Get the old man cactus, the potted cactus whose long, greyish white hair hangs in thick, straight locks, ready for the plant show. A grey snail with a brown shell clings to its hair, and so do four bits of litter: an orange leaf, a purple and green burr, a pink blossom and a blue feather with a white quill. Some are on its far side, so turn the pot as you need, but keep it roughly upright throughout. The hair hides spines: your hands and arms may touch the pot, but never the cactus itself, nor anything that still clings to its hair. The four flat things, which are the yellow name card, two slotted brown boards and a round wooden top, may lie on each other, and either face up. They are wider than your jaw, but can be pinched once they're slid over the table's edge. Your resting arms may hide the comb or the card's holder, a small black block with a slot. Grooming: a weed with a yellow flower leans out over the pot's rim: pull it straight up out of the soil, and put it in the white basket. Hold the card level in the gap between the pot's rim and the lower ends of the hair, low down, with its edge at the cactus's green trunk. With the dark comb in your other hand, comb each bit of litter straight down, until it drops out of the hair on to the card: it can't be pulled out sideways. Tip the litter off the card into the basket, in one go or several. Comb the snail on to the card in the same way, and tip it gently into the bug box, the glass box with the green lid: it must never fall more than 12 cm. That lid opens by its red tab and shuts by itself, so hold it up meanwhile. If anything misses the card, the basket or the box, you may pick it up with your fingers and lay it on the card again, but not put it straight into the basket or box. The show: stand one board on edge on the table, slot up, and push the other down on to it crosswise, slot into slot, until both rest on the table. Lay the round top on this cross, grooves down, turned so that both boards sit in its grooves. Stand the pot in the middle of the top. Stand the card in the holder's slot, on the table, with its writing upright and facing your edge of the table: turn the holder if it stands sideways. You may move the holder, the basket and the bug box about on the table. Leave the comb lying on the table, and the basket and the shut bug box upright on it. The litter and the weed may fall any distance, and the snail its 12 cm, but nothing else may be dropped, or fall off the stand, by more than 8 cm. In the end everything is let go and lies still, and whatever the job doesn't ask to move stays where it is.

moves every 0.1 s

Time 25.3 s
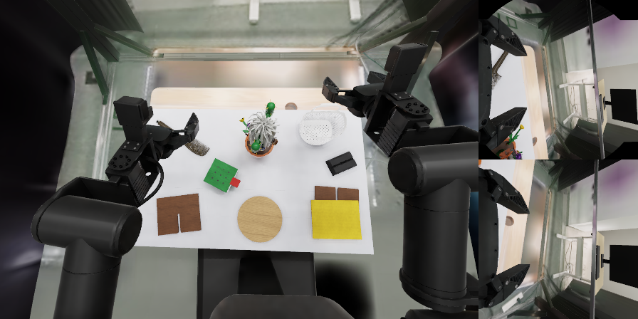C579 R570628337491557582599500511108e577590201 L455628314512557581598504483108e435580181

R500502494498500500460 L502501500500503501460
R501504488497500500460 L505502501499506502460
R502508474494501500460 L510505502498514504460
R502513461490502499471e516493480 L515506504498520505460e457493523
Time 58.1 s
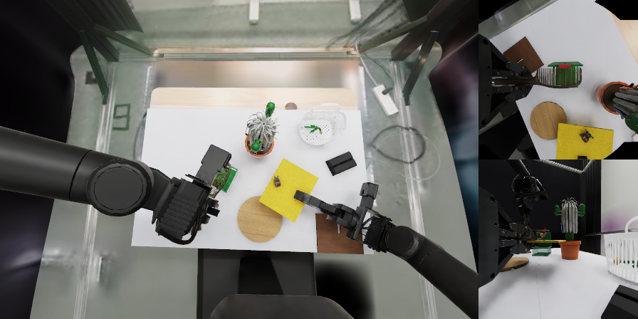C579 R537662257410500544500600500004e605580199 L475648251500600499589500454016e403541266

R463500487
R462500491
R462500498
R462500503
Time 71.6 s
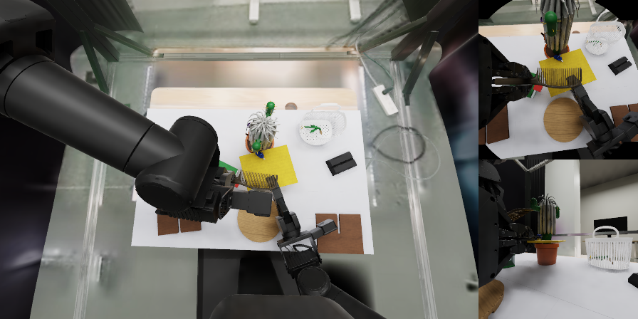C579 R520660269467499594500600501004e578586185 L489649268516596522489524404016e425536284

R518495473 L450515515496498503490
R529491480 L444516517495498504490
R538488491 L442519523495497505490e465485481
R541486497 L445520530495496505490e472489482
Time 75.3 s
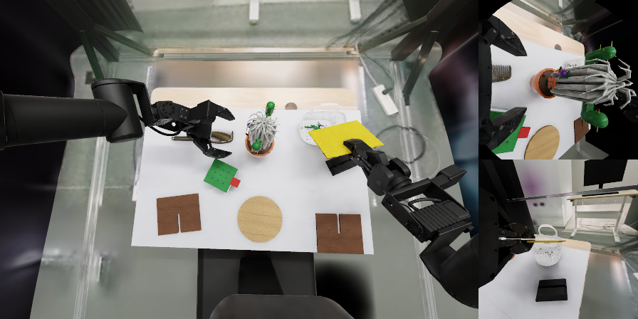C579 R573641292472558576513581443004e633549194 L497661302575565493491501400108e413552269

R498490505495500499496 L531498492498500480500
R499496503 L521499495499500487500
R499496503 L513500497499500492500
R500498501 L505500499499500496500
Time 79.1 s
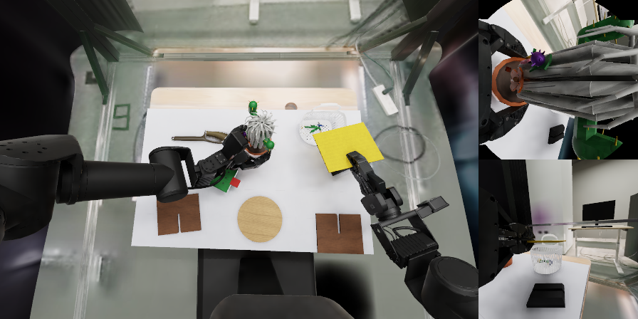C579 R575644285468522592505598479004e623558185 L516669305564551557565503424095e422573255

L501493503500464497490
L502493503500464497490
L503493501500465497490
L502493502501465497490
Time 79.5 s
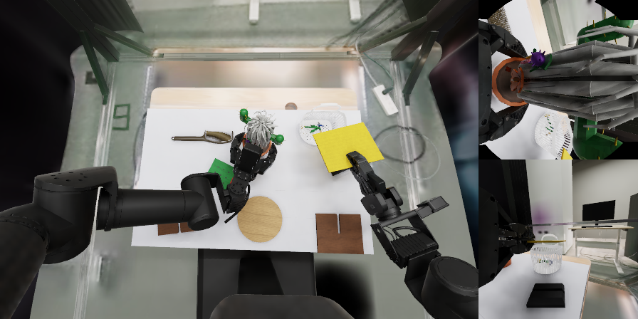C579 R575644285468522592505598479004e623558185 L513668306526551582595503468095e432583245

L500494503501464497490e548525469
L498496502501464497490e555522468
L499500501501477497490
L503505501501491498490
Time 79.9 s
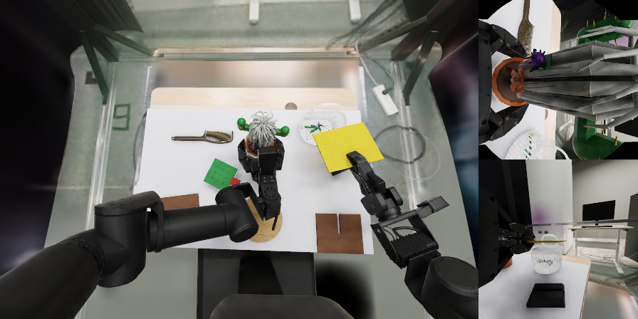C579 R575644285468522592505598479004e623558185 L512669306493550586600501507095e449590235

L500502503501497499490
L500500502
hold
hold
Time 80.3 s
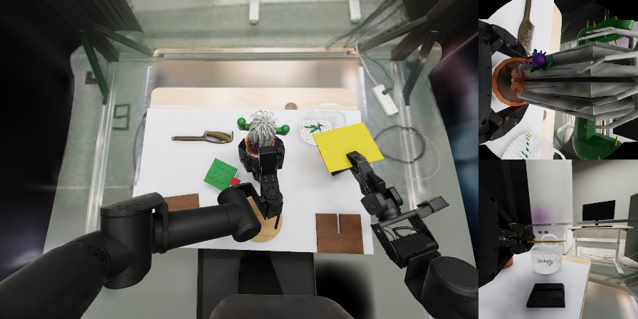C579 R575644285468522592505598479004e623558185 L512669306492550586600500509095e451591234

L500500501500500500514
L500500501500500500514
L500500500500500500511
L500500500500500500506
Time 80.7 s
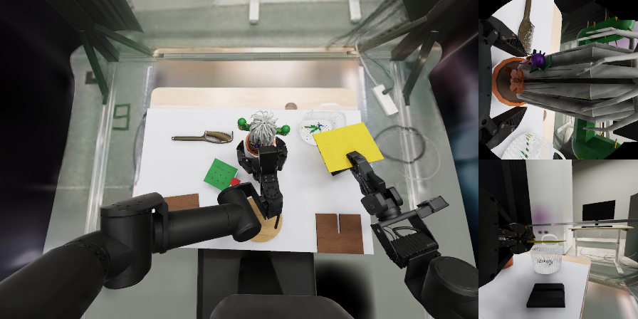C579 R575644285468522592505598479004e623558185 L512669307492550586600500509107e451591234

hold
hold
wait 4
L501496494
L501493488
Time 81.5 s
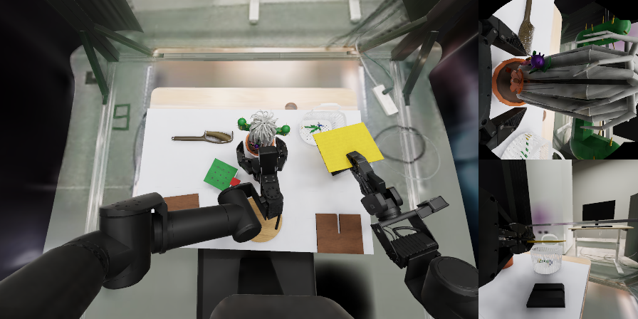C579 R575644285468522592505598479004e623558185 L512668306492550586600500510108e450591234

L503488476
L504484467
R496501496 L497484464496508503500e466498486
R492502492501500501496 L488486464492514507500e448492490
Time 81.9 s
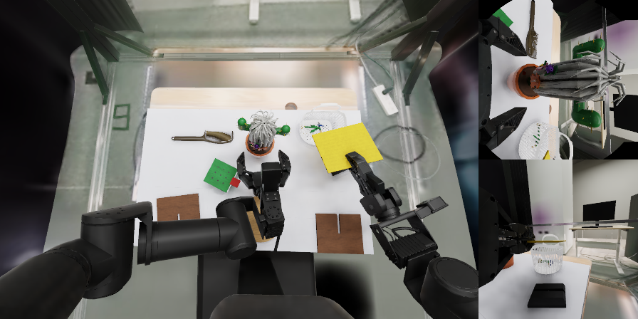C579 R574644284468521592505598479004e622559184 L511662293496553585600505502108e440589232

R482506481502500501496 L471493477488520511500
R474510472503500501496 L468497488485526513500
R464514463503500502496 L462497497486527514500
R459517458503500501496 L465496499486528513500e449459523
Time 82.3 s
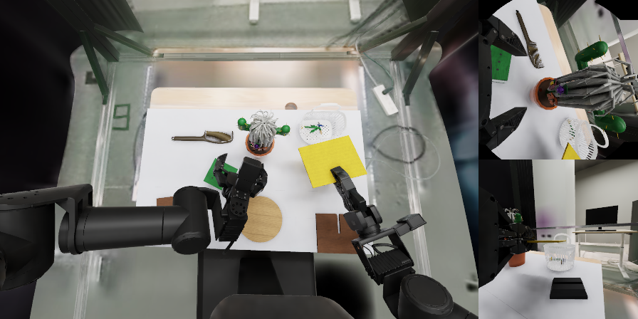C579 R562648273467515593503599485004e614564179 L498663286513572568591519462108e415577240

R452518462504500502496 L464498503486528514500e458458522
R448519469505500502496e450526484 L462497510487526514500
R447519486506501502496e446530494 L463496519487527514500
R448520498506501502496 L462498522487527515500
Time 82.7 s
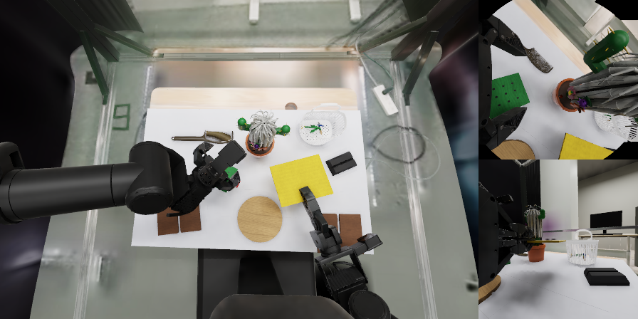C579 R540655262466506594501600494004e595575175 L483664287520589542562521424108e403560251

R456515508506500501496 L462497531488527515500
R465512510504500501496 L461499534487527515500
R478508507 L461499539488526515500
R486505505502500500496 L463499539488526515500
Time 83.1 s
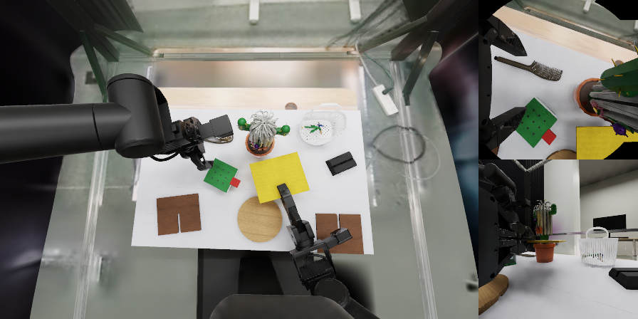C579 R528659265466501594499600499004e582582179 L469664299513598514523511403108e406548265

R495503502 L468500533490522513500
R499501501 L472500528492518511500e518483524
L480501517495512508500e512491514
L488500511497507505500
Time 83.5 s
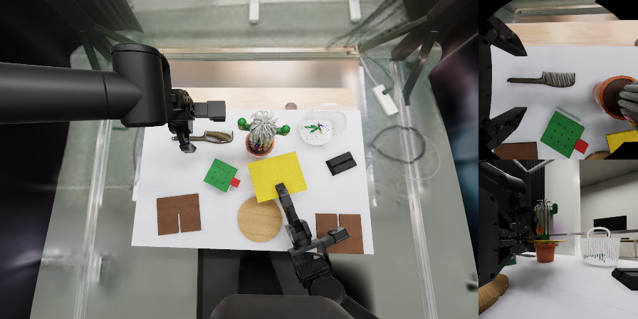C579 R527659265466500594499600500004e581583180 L459664308501600501499501400108e412542274

L495501504498504502500
L497500504
hold
hold
hold
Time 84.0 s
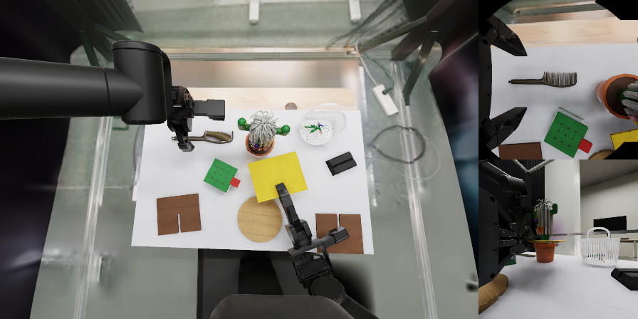C579 R527659265466500594500600500004e581583180 L458664309500600500497500400108e413541275

L500506500500501500460
L500512500500501500460
L499525498500501501460
L498534498500501501460
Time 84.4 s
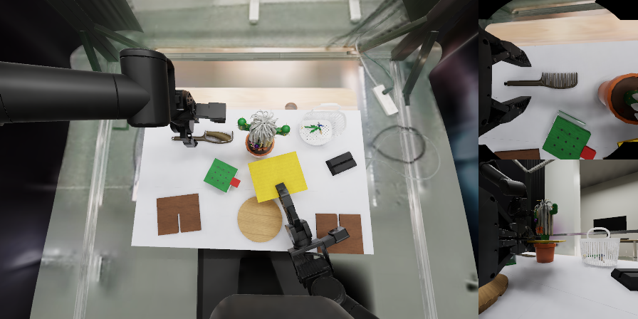C579 R527659265466500594500600500004e581583180 L459671309500600501496501400065e415544276

L498532496499500500472
L498526497500500500482
L499517499500500500493
L500511498
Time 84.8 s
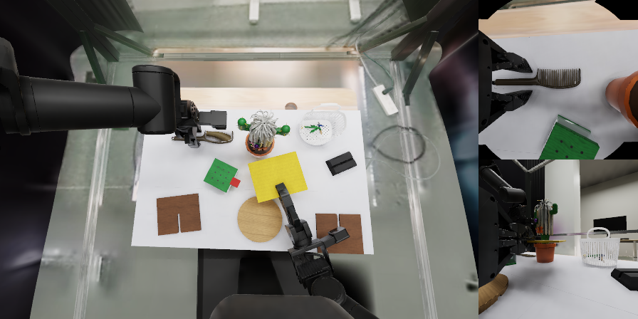C579 R527659265466500594500600500004e581583180 L458680308500600500496500400043e419550275

L500505500
L501502500
L501501500
hold
hold
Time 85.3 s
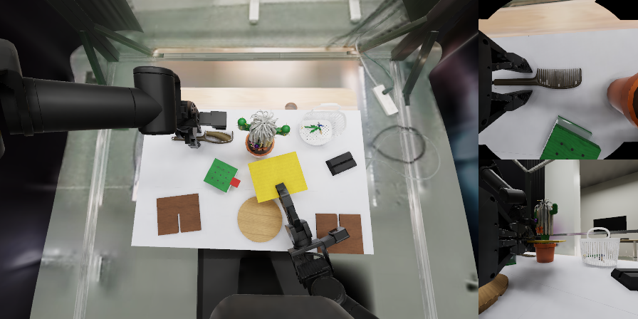C579 R527659265466500594500600500004e581583180 L458681308500600500496500400043e419550275

L501501500500500500460
L501500500500500500460
L500500500500500500469
L500500500500500500485
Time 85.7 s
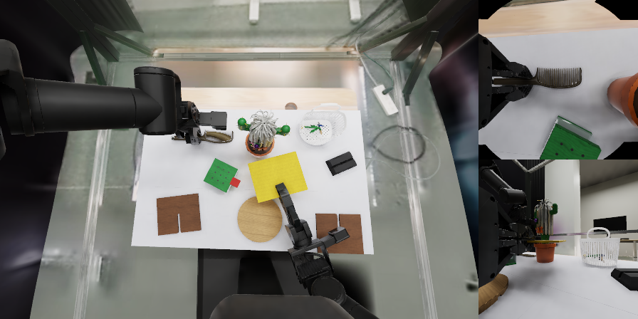C579 R527659265466500594500600500004e581583180 L458681308500600500496500400016e419550275

L500500500500500500485
L500500500500500500485
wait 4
L500493500
L500487500
L501475495502501498490
L502466488503502495490
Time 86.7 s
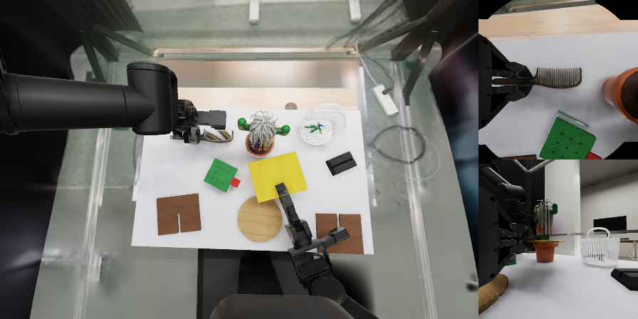C579 R527659265466500594500600500004e581583180 L459674307502600502494502400016e414546273

L506468467507505487490
L509474449511507480490
L514479434506505481490
L521479436503503483490
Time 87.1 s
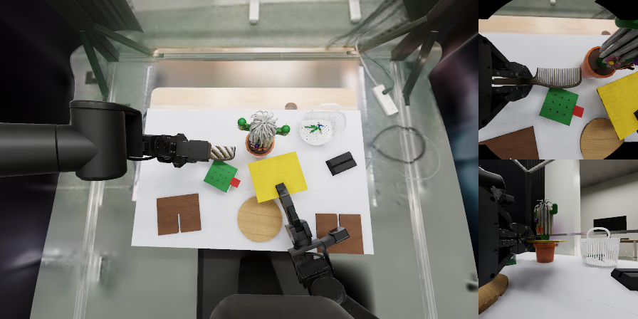C579 R527659265466500594500600500004e581583180 L464663288527595513489517402016e396540259

L536478447496497489490e485503474
L540480451489492496490e502512495
L556476465487489500490
L559478471484487504490
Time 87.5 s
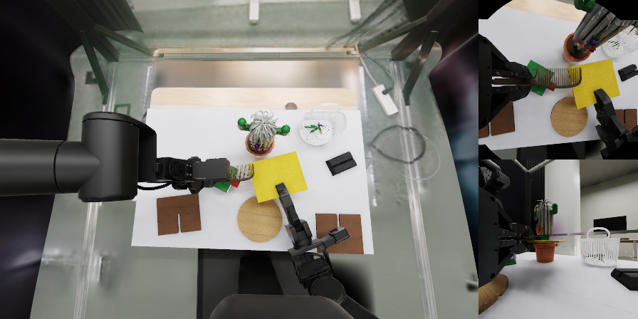C579 R527659265466500594500600500004e581583180 L480655269528596501504500400016e398545257

L564476485491487506490
L561477494498486508490
L552480500504488508490e561549513
L546482505509489509490e559535513
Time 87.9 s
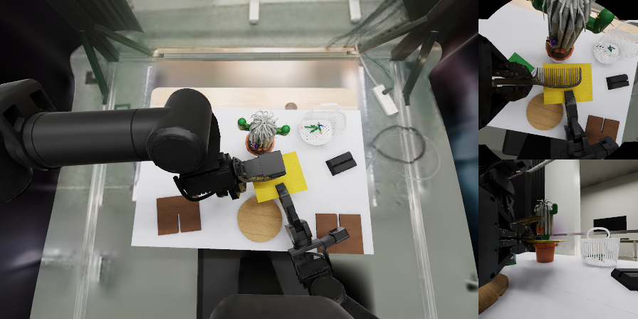C579 R527659265466500594500600500004e581583180 L500648267517598505522501402016e418561267

L533487505508492507490e545517514
L523491504506495506490e533505515
L509497501502498503490
L500500501
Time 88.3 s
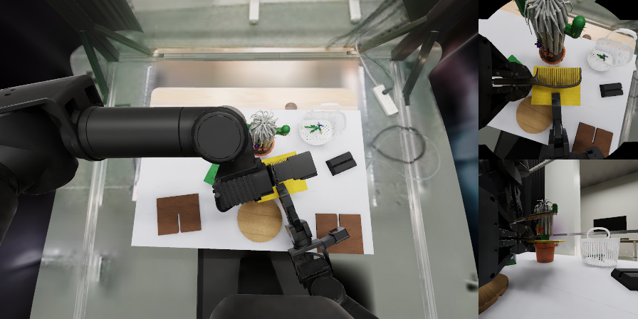C579 R527659265466500594500600500004e581583180 L508644268511599512528509404016e430564271

hold
hold
R498501506 L499500507500498500490
R496502512500501500496 L499500513500496500490
R492503521 L498499520501495500490
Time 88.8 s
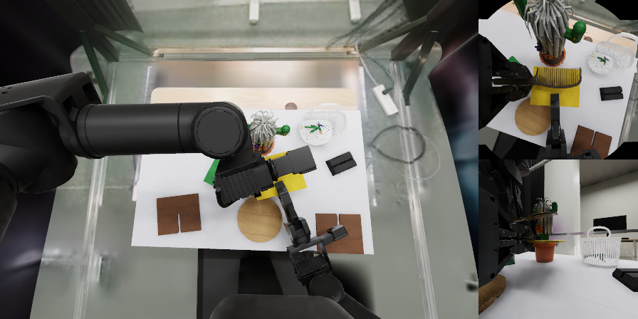C579 R526660268467500594500600499004e580584182 L507645270510599512531509405016e430563272

R491504526500502500496 L497499523500495500490
R494502523 L496500521500497500490e496488508
R497500516 L495499518e496487508
R500501508 L495506511
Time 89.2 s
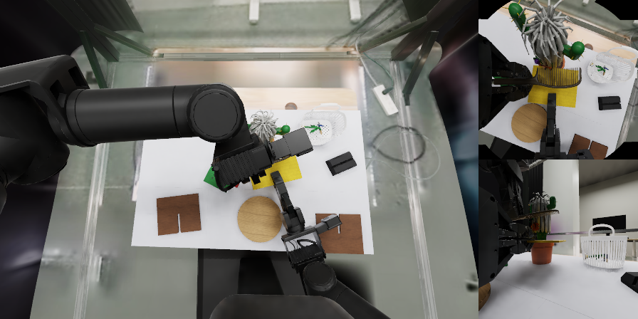C579 R524661275468500595500600500004e577586185 L506645278510599513534508406016e429560274

R500501504e503503509 L497513505
R500501502e504503509 L497516500
R498499501 L498517500
L499516500
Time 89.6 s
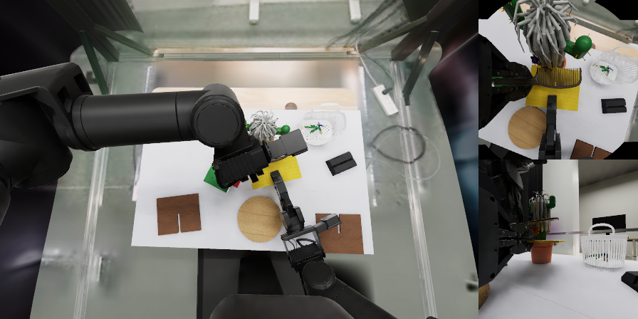C579 R523661275468501595500600499004e578586187 L506651278510599513534508406016e429562273

L499516500e501501500
R500500502 L499513500e501499501
R500500502 L499509500
Re503502507 L501503497
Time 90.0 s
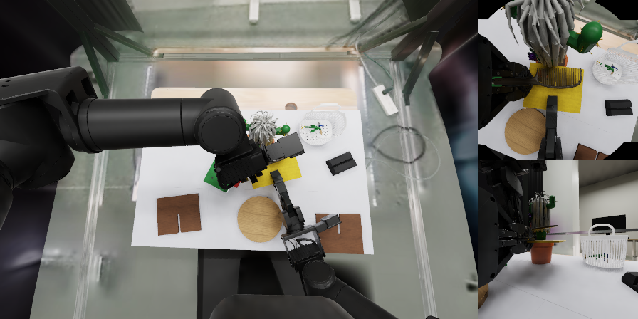C579 R524661275468501595500600499004e578587187 L506655278510599513534509407016e430562273

Re504502507 L503500494
R499499501 L506491486
R499498501 L508483479
R500499502 L504476480501507498490
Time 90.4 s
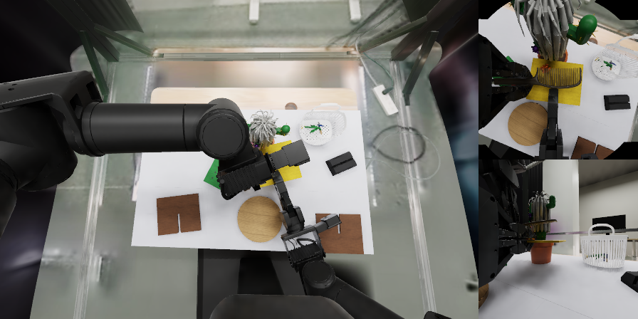C579 R524661275468501595500600499004e580587189 L507651273510599513533509406016e430563272

L499472484503513498490
L485483493505522498490
L477496499507530497490
L470499504508532498490e466461507
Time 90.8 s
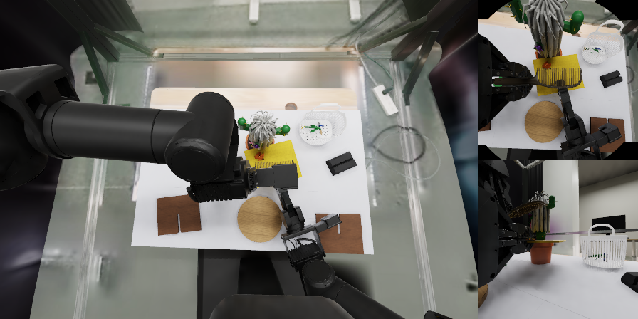C579 R524661276468500595500600500004e580587189 L502646271519597516500516401016e422556273

Re503502507 L472498504507533498490e468444514
Re503502507 L469499513507534498490
R498498500 L466501518507534499490
L462501529508535500490
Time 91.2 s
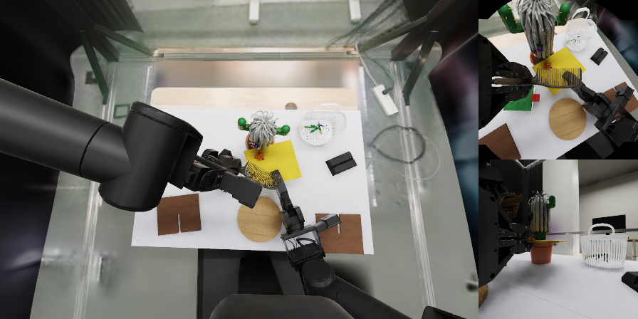C579 R523661276468500595500600500004e581587190 L493646277532594513455527415016e412533277

L461502536508533500490
L462503546508529500490e490460496
L464503548508528500490e495474497
L472502543507523499490
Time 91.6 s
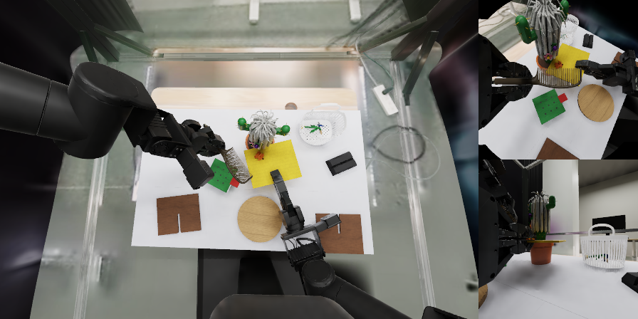C579 R523661276468500595500600500004e581587190 L482646293540592507424537446016e409517277

L477502535505518500490
Re502501506 L487501524503512500490
Re502502506 L491501516503507500490
R498499502 L497501506501503500490
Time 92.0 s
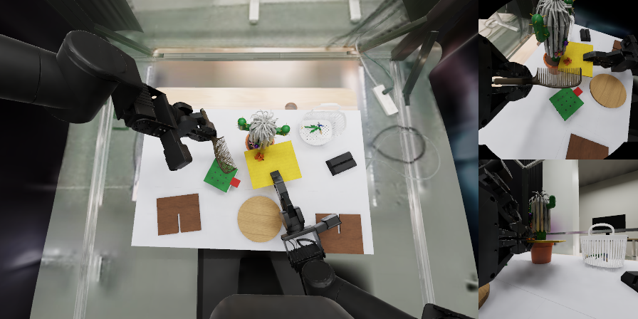C579 R524661275468501595500600499004e582587191 L477647301541591504417539461016e411515279

R500499502 L498501502
hold
hold
hold
R501499495
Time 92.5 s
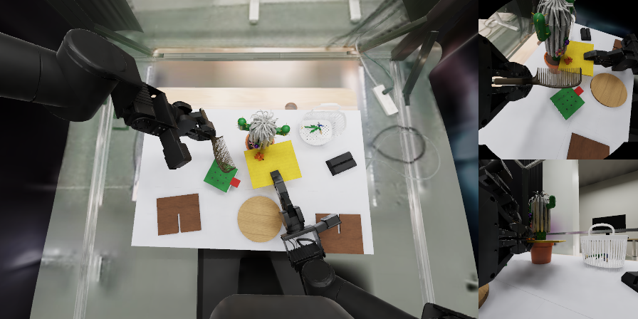C579 R524661275468500595500600500004e582587191 L476647301541591504417539461016e411515279

R503499490
R504499478
R505499470
R494500466500496500496
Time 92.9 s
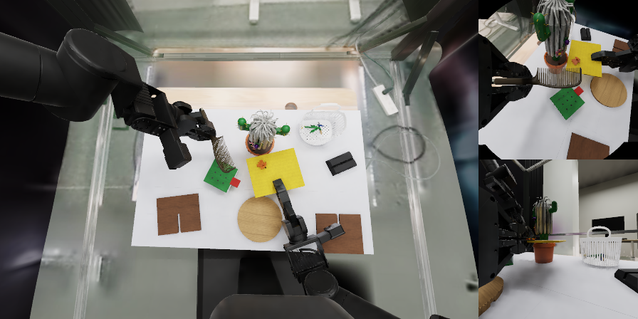C579 R525660267467499594500600501004e583586188 L476647301541591504417539461016e411515279

R484500468500492500496
R473501473499489500496
R466501477499487500496
R461501490500485500496 L506498502
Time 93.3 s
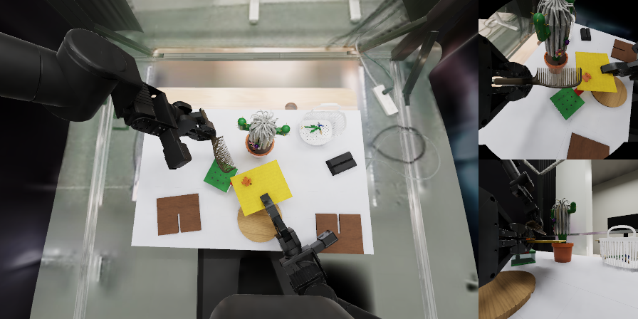C579 R513660257452500588499600500004e583586187 L477647301541591504417539461016e412515279

R461500502501484500496 L512497504
R466499516501486500496 L520494507501499499490
R469499524501487500496 L524493508501498499490
R472497530501488500496 L523494507
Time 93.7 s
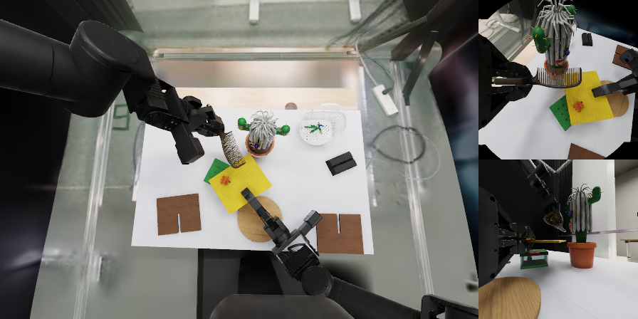C579 R499660263436500576500600499004e584588196 L484645304541591505418539459016e415515281

R473497533501489500496 L519497506
R485498532502492500496 L515499507
R496500532502494500496 L513500507
R509503525500497500496 L510504506e504508502
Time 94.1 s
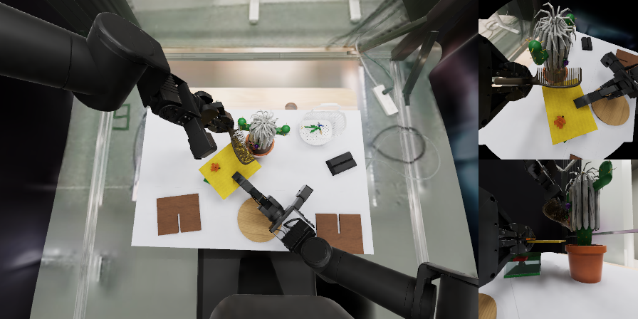C579 R493660275428499569499600501004e585590206 L490645306541591505418540460016e418516283

R518504521 L508508504e503511502
R516504514 L504512502
R510502510 L501515501
R505501505 L500516501
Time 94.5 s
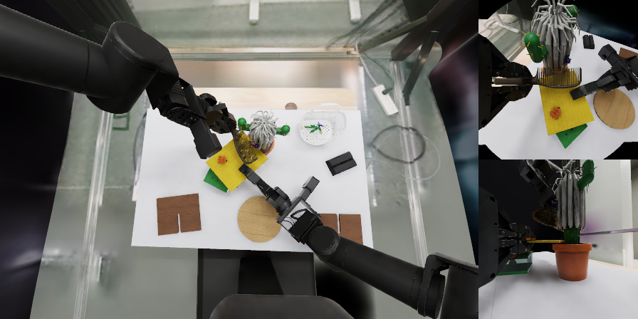C579 R498661279427499569499600500004e587589210 L491650307541591505418539459016e420521284

R502501502 L501516500
L501516500
L501516500
L501513500
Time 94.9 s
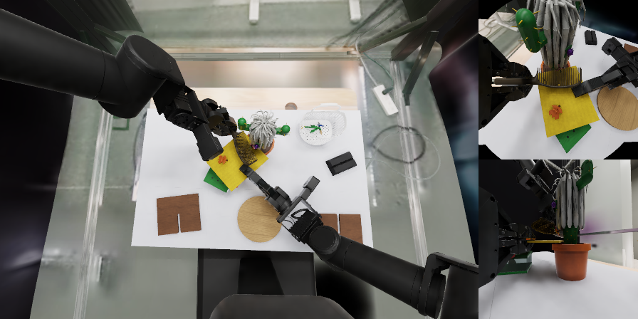C579 R499661280427499569499600500004e588589210 L491656307541591505418539459016e422525285

L501510500
L500505500
L499502499
L491495496
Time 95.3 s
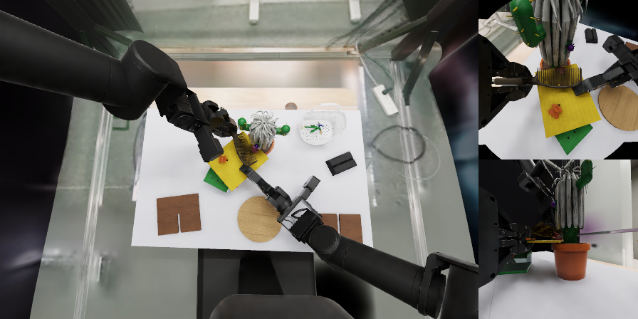C579 R499661280427499569499600500004e588589210 L491658307541591505418540460016e422526285

L483491492
L479478489500497501490
L481466486499495500490
L492467473498483500490e461485474
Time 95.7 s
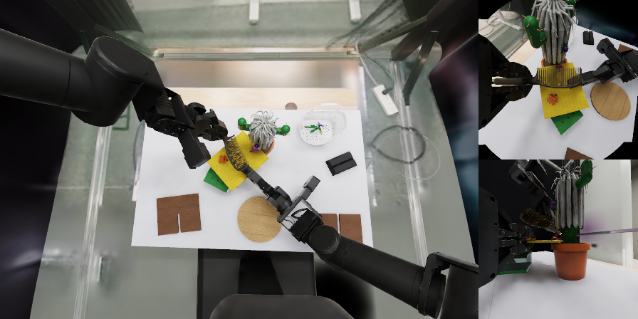C579 R499661280427499569499600500004e588589210 L483649302540592508421538453016e413520280

L499476461497471501490e462502471
L509480448494470499490
L510482451494471499490
L509485460496476499490
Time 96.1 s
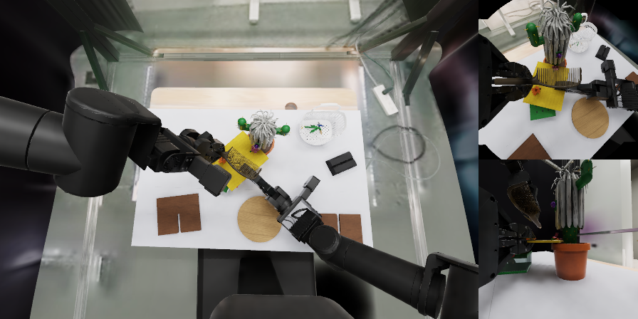C579 R499661280427499569499600500004e588589210 L484641285532593518448533421016e403524271

L509488466497481499490
L506492479498487499490
L506495486498492499490
L502497495500496500490
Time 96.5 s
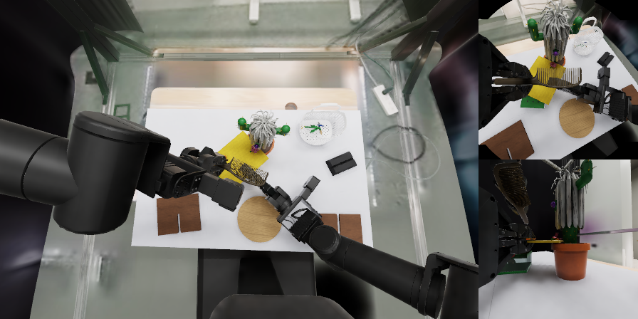C579 R499661280427499569499600500004e588589210 L485639277529594521463531412016e402532269

L503498498
hold
hold
hold
R504500497500496499496 L503499507
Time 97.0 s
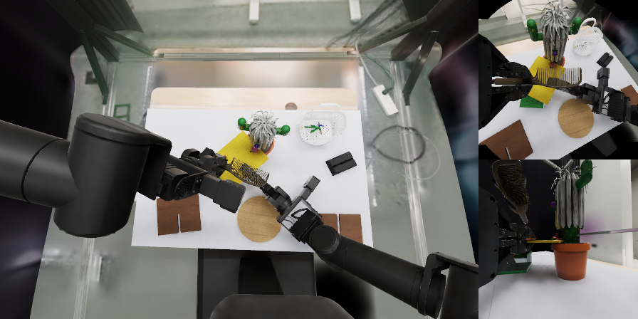C579 R499661279427499568499600500004e589589211 L486639277529593521463531412016e402533269

R507500495500492499496 L506499513
R516500492500485499496 L508499521
R521498488500479499496 L510498526
R528499492501477499496 L509498524
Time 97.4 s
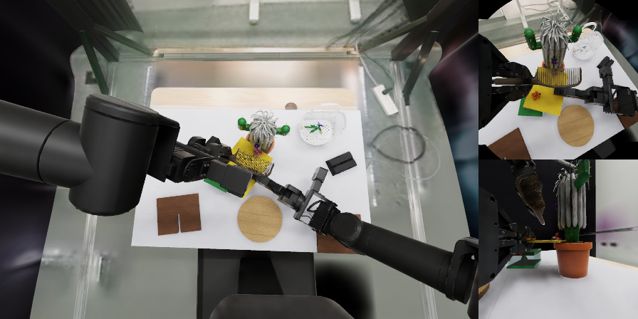C579 R505661274413500549499600499004e598585218 L489638284529593521463531412016e405532272

R529499495501477500496 L507499520
R529501500501478499496 L506500516
R529502503502479498496 L506500516
R521502505502486498496 L503506511
